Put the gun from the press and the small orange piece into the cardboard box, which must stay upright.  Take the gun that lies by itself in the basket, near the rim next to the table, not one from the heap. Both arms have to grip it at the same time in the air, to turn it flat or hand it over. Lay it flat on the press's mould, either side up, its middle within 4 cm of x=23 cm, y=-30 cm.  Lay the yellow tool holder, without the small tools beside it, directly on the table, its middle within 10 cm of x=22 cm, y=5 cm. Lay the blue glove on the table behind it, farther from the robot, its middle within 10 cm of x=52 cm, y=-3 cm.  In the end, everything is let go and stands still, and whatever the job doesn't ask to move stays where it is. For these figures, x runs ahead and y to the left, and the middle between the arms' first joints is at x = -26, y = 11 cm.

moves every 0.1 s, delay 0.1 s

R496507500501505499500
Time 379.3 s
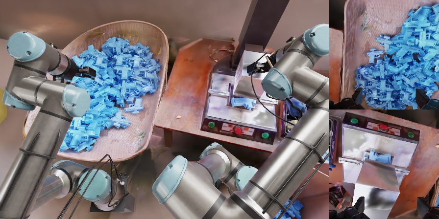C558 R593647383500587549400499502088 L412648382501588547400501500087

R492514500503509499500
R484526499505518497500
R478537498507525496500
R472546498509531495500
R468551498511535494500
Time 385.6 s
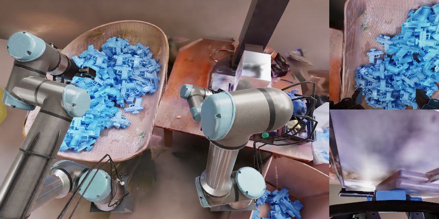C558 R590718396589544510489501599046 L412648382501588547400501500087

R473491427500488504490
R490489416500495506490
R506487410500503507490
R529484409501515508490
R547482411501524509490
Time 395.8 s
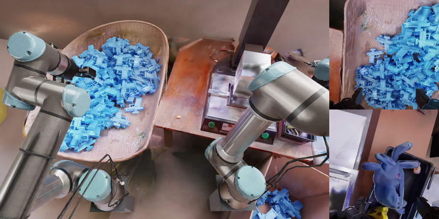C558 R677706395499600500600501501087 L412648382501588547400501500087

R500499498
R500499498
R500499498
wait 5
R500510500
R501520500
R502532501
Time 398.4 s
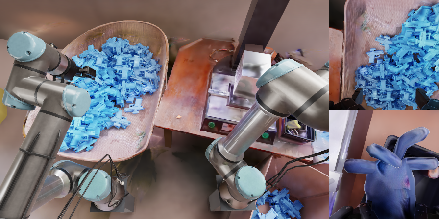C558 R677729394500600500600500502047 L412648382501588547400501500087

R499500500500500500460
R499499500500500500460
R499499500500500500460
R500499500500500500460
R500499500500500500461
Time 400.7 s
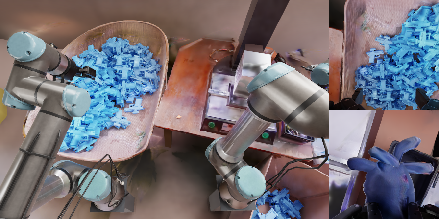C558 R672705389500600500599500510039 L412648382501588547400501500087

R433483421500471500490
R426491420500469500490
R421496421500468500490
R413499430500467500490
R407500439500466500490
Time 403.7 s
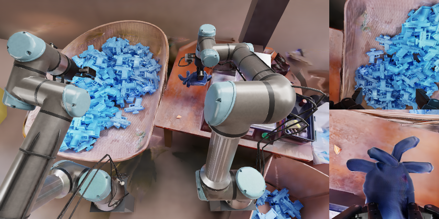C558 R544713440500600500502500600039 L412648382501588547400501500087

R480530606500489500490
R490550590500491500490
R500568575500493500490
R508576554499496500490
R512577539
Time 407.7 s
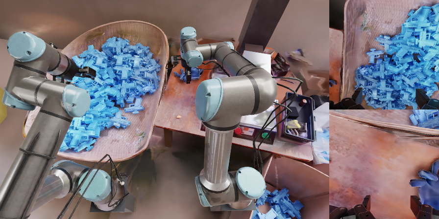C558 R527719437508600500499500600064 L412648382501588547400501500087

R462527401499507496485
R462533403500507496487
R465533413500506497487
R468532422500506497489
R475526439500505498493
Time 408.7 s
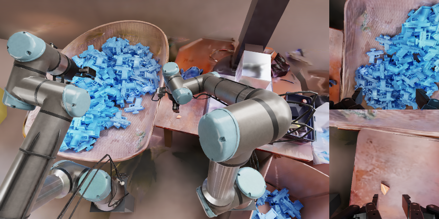C558 R513732397514599499510500600044 L412648382501588547400501500087

R499502497
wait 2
R501500502
R501499502
R501499502
R501499502
hold
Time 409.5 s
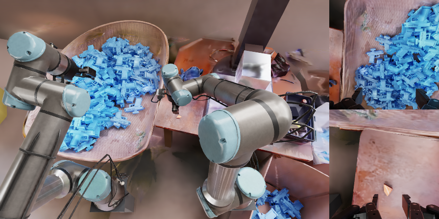C558 R513732396514599499510500600044 L412648382501588547400501500087

hold
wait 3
R501512498
R503523498
R506535497
R507544497499501500500
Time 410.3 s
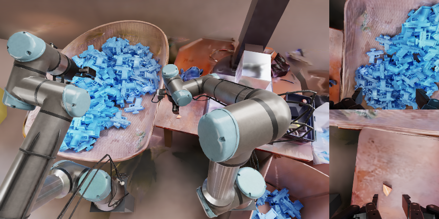C558 R513736396514599499510500600044 L412648382501588547400501500087

R508544497
R507542498
R506536498
R505531499
R503522499
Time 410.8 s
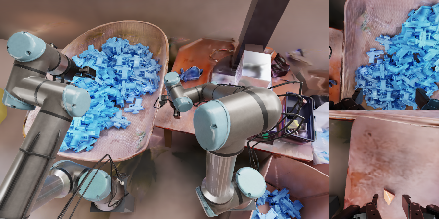C558 R515748396514599498511501599044 L412648382501588547400501500087

R502514499
R501508499500500500460
R500504499500500500460
R500502500500500500460
hold
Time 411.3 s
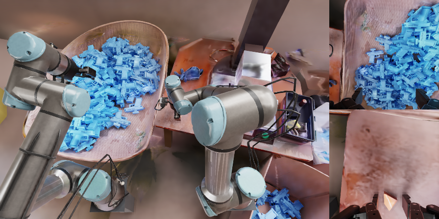C558 R516751396514599498511501599030 L412648382501588547400501500087

R500501500500500500470
R500501499500500500479
R500501499500500500479
R500501499500500500479
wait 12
R499489498
R498478498
R507457494
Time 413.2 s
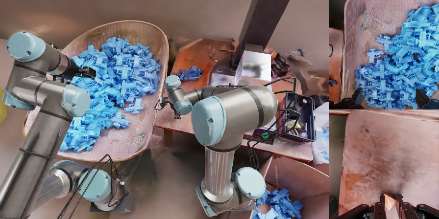C558 R516751395514599498511501599021 L412648382501588547400501500087

R516439493
R535429485
R553425479
R568426473
R578430468
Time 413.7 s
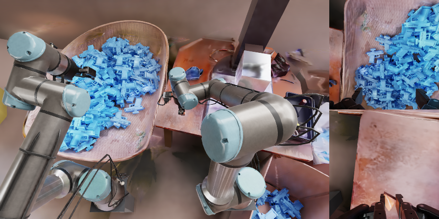C558 R525732392514599498511501599021 L412648382501588547400501500087

R585438463
R590445460
R594458456
R597468454
R599479451
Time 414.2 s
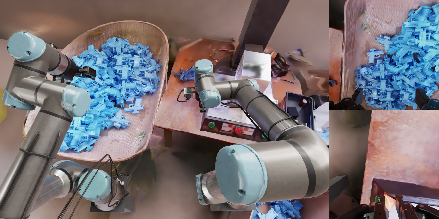C558 R552715382514599498511501599021 L412648382501588547400501500087

R600487450
R600493447
R600497446
R598499442
R595501438500501500490
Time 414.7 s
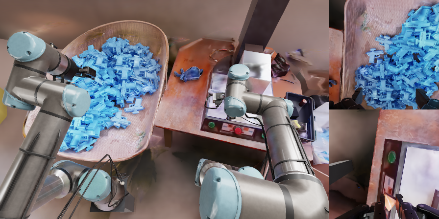C558 R583712368514599498511500599021 L412648382501588547400501500087

R591503433500502500490
R588505429500503500490
R583507424500504500490
R580509420500504500490
R574511415500505500490
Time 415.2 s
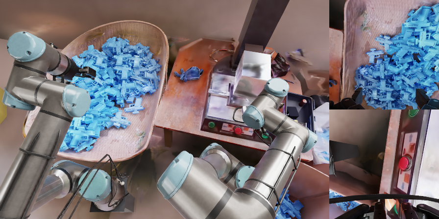C558 R611713348513599498513501599021 L412648382501588547400501500087

R570512411500506500490
R565513408500507500490
R562514406500507500490
R559515404500507500490
R559515403500507499490
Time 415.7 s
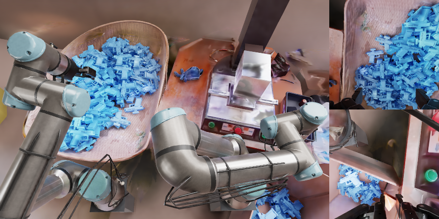C558 R633717322513599497520501598021 L412648382501588547400501500087

R558517403500508499490
R557518403500508500490
R556524404500508500490
R555531405500507500490
R552543410500507500490
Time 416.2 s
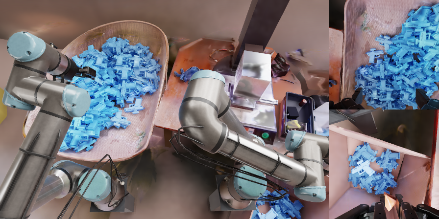C558 R652723294512599496528500596021 L412648382501588547400501500087

R548555415500506500490
R541570426499505500490
R534583436499504500490
R525595451500503500490
R517602462
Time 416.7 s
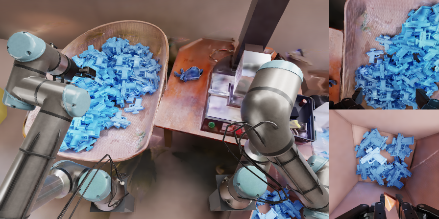C558 R666743271512599495533501594021 L412648382501588547400501500087

R510607474
R505610481
R502612487
R501613490
R500613492
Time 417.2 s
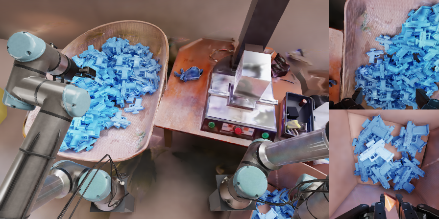C558 R670776264512599495534500594021 L412648382501588547400501500087

R500614494
R499614496
R499615498
R498609499
R498604500
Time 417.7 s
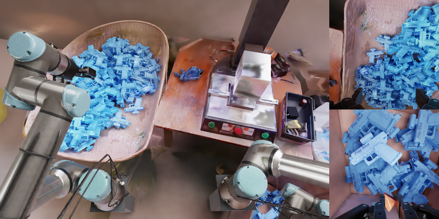C558 R670810262512599495534500594021 L412648382501588547400501500087

R498587501
R499572501
R499553501
R500539500
R500525500
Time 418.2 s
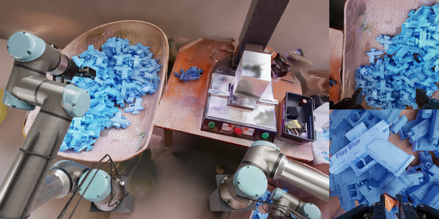C558 R670833262512599495534500594021 L412648382501588547400501500087

R500515500
R501507499499500499517
R501503499499500499517
R501501499499500500517
R501500499500500500517
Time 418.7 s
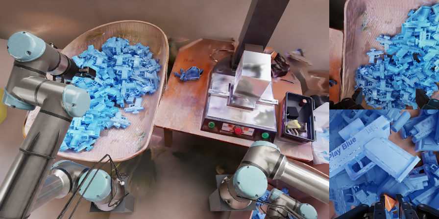C558 R670836262513599495534501594025 L412648382501588547400501500087

R501500500500500500513
hold
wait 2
R500488500
R500476500
R500455500
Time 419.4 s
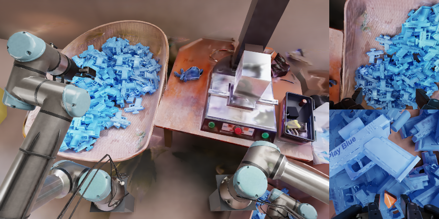C558 R670835262512599495534501594038 L412648382501588547400501500087

R500439500
R499421502500499501500
R499408505501497502500
R498398507501496503500
R498392509501495504500
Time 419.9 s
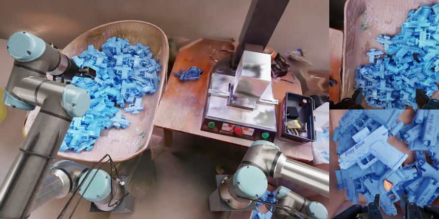C558 R670814263512599495533501594038 L412648382501588547400501500087

R497389510501494504500
R496388511501494504500
R496387511501494504500
R495387511502494504500
R496387512502494505500
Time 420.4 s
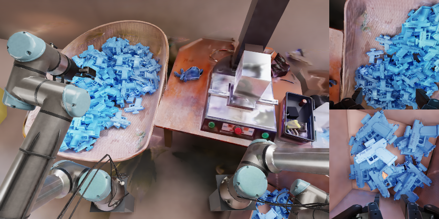C558 R670780265508600497527501596038 L412648382501588547400501500087

R495387512502494505500
R497388518501493504500
R497389524501492504500
R498394538500491504500
R499399550499491504500
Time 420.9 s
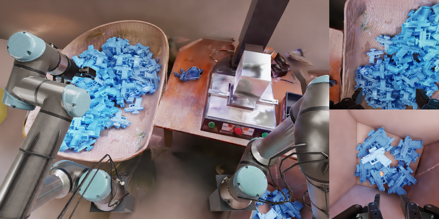C558 R670747270503600499520500598038 L412648382501588547400501500087

R501412566498490503508
R502423579498490503508
R504440591497489502512
R505453599497489501512
R505464604496489501510
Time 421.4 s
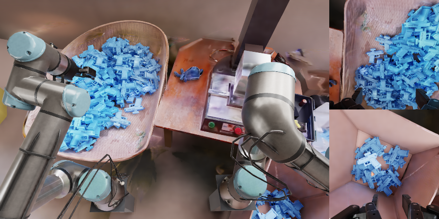C558 R670723293500600497510503599046 L412648382501588547400501500087

R506471608496489500508
R506476609496489500509
R506479611496489500509
R507484611496490500509
R507488612496490500508
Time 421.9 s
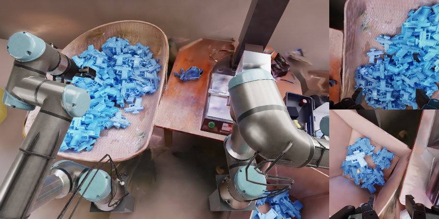C558 R671715325500600493498507600057 L412648382501588547400501500087

R507498612496492500506
R507507612497493500505
R506515602498496500500
R505521592499497500500
R504521572
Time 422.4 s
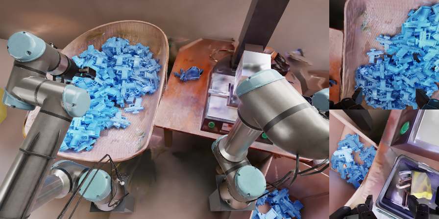C558 R672715358501599490491510599063 L412648382501588547400501500087

R504519555
R502513535
R502509521
R501505511
R501503506
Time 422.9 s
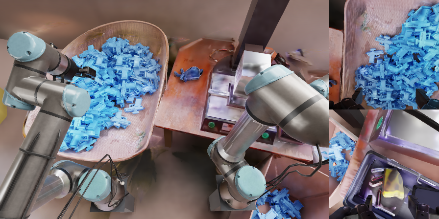C558 R673720371501599490490510599063 L412648382501588547400501500087

R501502503
R501501501
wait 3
R500509500
R500518499499501500500
R500527499
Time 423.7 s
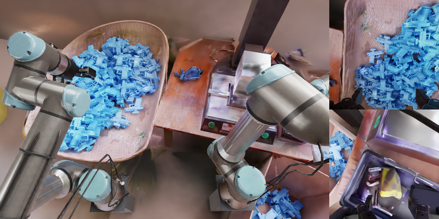C558 R673721371501599490490510599063 L412648382501588547400501500087

R500533499499502501500
R500533499
R499531499
R499529499
R499527499
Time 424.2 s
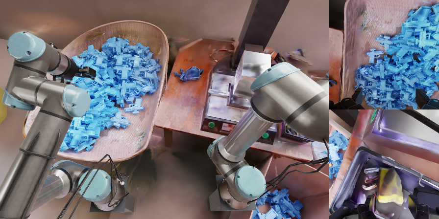C558 R673730371501599489492511599063 L412648382501588547400501500087

R499524499
R499522499
R499516499
R499511499
R499506499
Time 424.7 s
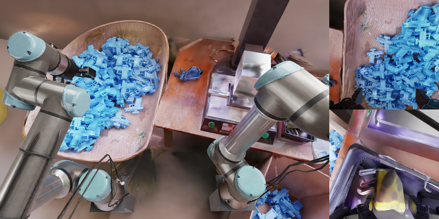C558 R673736371500599489492511599063 L412648382501588547400501500087

R499503499
R500501499500500500460
R500500499500500500460
R500499500500500500460
hold
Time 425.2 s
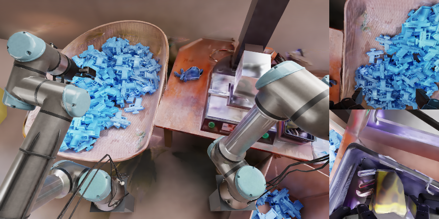C558 R673738371500599489492511599054 L412648382501588547400501500087

R500499500500500500460
R500499500500500500460
R500499500500500500460
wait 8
R505493499
R509486497
R508469497
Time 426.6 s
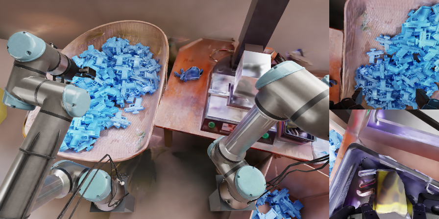C558 R674737371500599489492511599054 L412648382501588547400501500087

R506453497
R499439497
R492429496500498500490
R467438492500495500490
R444449487500491500490
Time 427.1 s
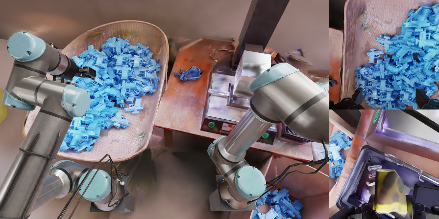C558 R674720370501599489491511599054 L412648382501588547400501500087

R421466483500488500490
R406480480500485500490
R397490480500484500490
R392495481500484500490
R389498486499484501490
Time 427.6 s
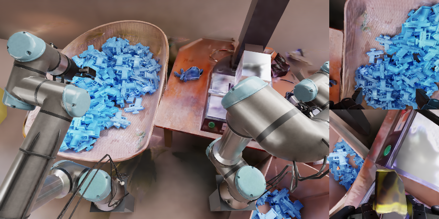C558 R649711365503599490478510597054 L412648382501588547400501500087

R388500491499485501490
R388501498499486501490
R388502505499487500490
R389503512500488500490
R390503518500489500490
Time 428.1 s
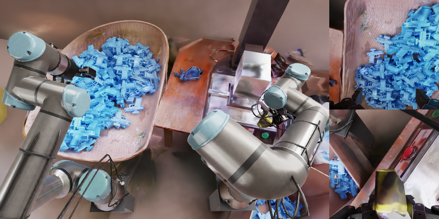C558 R615711363504599490463511592054 L412648382501588547400501500087

R390503523500489500490
R390503526500490500490
R391504529499490500490
R392505531499490500490
R394509537499491501490
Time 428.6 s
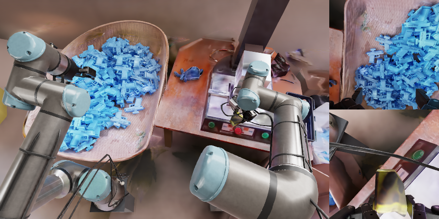C558 R583712370505599491454511588054 L412648382501588547400501500087

R396512541500491501490
R400518548500491500490
R404523553500491500490
R409529560500490500490
R414533565500490500490
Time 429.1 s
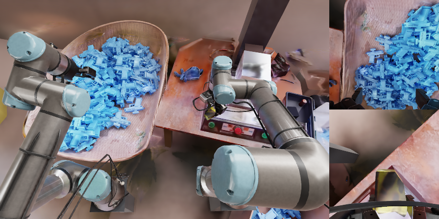C558 R553716384506599491445511583054 L412648382501588547400501500087

R418537569499491500490
R421540571499491500490
R430552565499492500490
R439563559500493500490
R456571541500495500490
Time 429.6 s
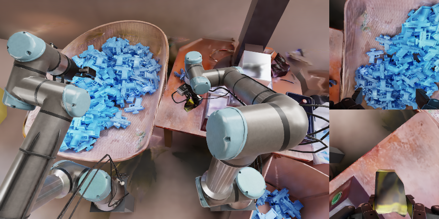C558 R529728404507599491438511577054 L412648382501588547400501500087

R472574526500497500490
R484564514
R492553506
R496536501
R498523499
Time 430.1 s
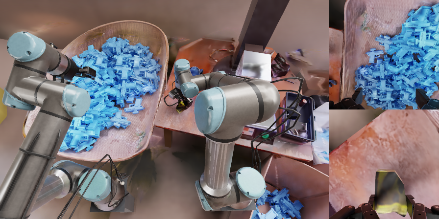C558 R522746410507599492436510576054 L412648382501588547400501500087

R499513498499500500518
R499507498499500500518
R500505498499500500518
R500503498499500500518
R500502499500500500516
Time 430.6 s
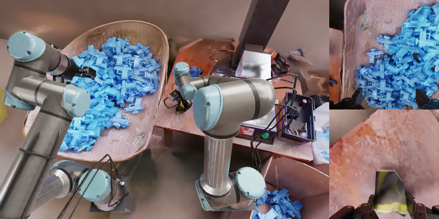C558 R522749410507599492436511576072 L412648382501588547400501500087

hold
hold
hold
hold
hold
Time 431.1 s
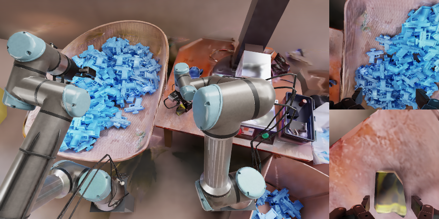C558 R522750410507599492436511576072 L412648382501588547400501500087

R500487500 L501504502499505501500
R500475500 L502509505497510503500
R500454500502498499500 L504517509495519505500
R501437500505496497500 L506524513493526507500
R502437499511492494500 L508530516492533509500
R504442497517488492500 L509534519490537510500
R505454496521485490496 L509536520490540510500
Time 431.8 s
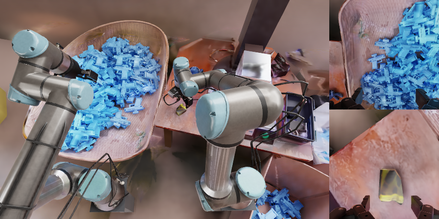C558 R522735410510599498433508574072 L413654385506591540403496525087

R505464495524484489500 L509537521489542511500
R505471495525483488494 L509538521489543511500
R505475495525483488490 L509539521489543511500
R505477494525483488495 L509539521489543511500
R505478494525483488500 L509539521489543511500
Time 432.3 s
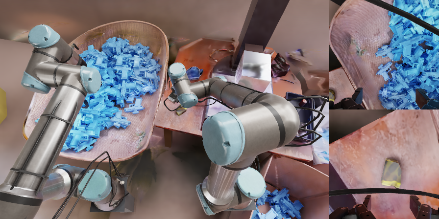C558 R523725408519595525421499562066 L416665392510596525424491564087

R505478494525483488500 L509539521489543511500
R505478494525483488500 L509539521489543511500
R505478494525483488500 L510539521490544510500
R505478494525483488500 L509539521491544510500
R505477494525483488495 L509539521493545509500
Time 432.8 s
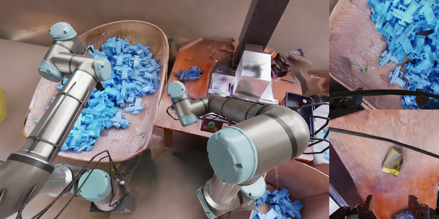C558 R525719407522582553411494545063 L419677398507599510461493592087

R505477493526482488495 L509540522495545508500
R505477493526482488493 L509540522496545507500
R504479493525483487490 L510539523498546506500
R504479493525483488495 L510540522499546504500
R504479493524484488500 L510540522500546503500
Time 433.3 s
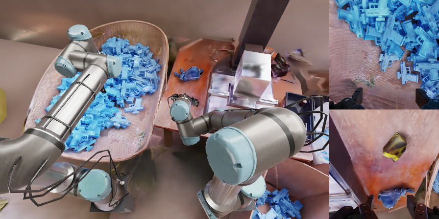C558 R526713405518562576404495527057 L421689405502600503508496600087

R504482493521486490500 L510540522501546502500
R504485494517489491500 L509540522501546501500
R503490496511492494500 L509540522502546501500
R502494497507496496500 L509540522502546500500
R501497499503498498500 L510540522503546500500
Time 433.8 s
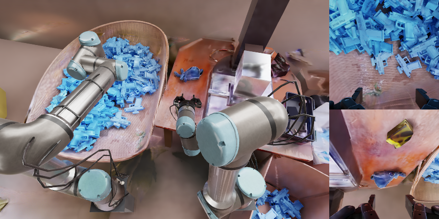C558 R527708404512545588401500514054 L424701412502600504553496585087

L510540522503546500500
L511543522503546500500
L512547522503546500500
L515560523503545500494
L517573523503544499494
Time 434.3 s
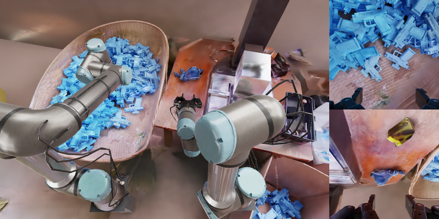C558 R527708404512544589401500513054 L427714419504600505586494550087

L520586522502538499487
L522596520502533499487
L523602516501524500484
L523606513501517500486
L521599510500510500486
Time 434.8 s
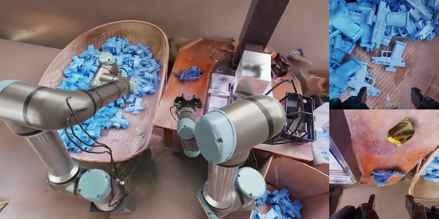C558 R527708404512544589401500513054 L433741425507600506598492517074

L519590507500505500487
L515571505500503500492
L512555503500501500492
L508536501
L505522500
